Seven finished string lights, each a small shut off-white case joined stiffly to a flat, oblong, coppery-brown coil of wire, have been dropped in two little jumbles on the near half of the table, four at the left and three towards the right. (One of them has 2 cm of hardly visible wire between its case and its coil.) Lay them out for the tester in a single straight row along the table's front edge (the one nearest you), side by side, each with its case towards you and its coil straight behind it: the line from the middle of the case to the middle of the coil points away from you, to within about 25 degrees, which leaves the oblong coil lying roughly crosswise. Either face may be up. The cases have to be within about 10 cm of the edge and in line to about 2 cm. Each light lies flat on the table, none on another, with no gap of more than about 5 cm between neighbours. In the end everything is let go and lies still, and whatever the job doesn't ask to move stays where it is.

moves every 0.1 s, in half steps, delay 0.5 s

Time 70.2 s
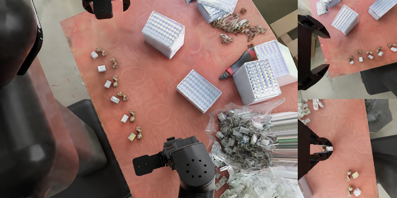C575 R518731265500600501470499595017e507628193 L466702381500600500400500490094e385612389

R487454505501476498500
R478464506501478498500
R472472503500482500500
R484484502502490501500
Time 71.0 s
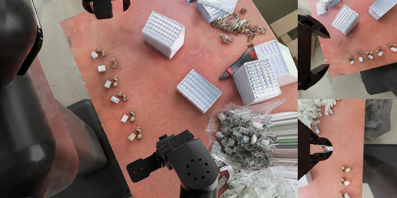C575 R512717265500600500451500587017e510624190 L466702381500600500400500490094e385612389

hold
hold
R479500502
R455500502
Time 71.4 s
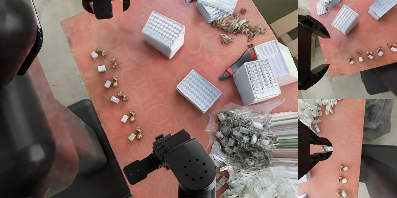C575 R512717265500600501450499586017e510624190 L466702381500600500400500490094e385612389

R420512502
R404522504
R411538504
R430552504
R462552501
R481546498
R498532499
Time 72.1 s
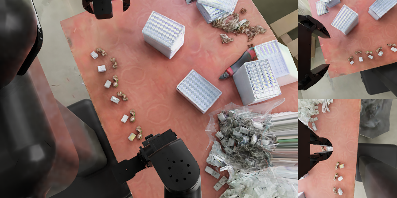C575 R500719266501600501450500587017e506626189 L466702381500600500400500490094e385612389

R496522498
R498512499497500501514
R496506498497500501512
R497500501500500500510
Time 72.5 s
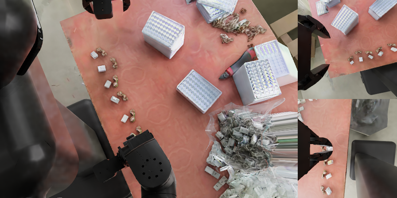C575 R491728266500600501449499586017e501631190 L466702381500600500400500490094e385612389

hold
hold
hold
hold
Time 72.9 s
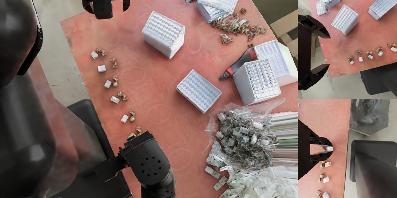C575 R491731266500600500450500586025e501632192 L466702381500600500400500490094e385612389

R498482499
R500460500500504500500
R521438496500518500507
R541426492502530501507
R566424485503538499530
R579424480501540498527
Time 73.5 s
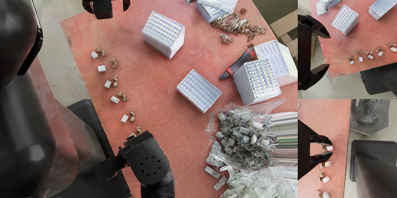C575 R491730266500600500449500586028e501632191 L466702381500600500400500490094e385612389

R591432477501538498540
R597440477501534498528
R596454476501528498532
R590466479501524498520
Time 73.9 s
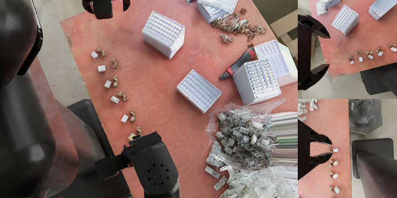C575 R496718264499600500463500593036e502627186 L466702381500600500400500490094e385612389

R573482482499518497514
R561488485499512497506
R532494492500506500500
R516496498
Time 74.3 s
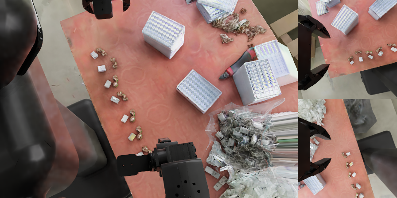C575 R515704259499600500490499600080e505617179 L466702381500600500400500490094e385612389

R503498503
hold
hold
hold
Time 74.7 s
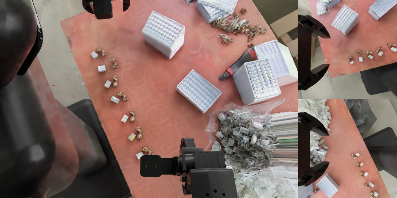C575 R526702255500600500499500600094e507614177 L466702381500600500400500490094e385612389

hold
hold
hold
hold
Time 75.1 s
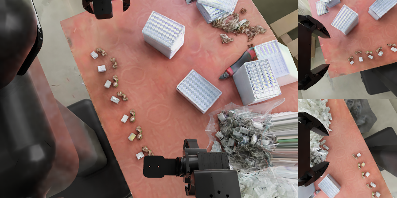C575 R526702255500600500499500600094e508613177 L466702381500600500400500490094e385612389

hold
hold
hold
hold
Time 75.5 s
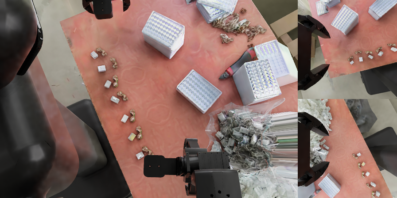C575 R527702256500600500500500600094e508613177 L466702381500600500400500490094e385612389

hold
hold
hold
hold
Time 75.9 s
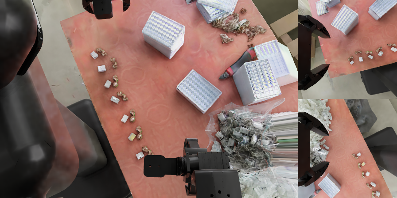C575 R527702256500600500500500600094e508613177 L466702381500600500400500490094e385612389

done
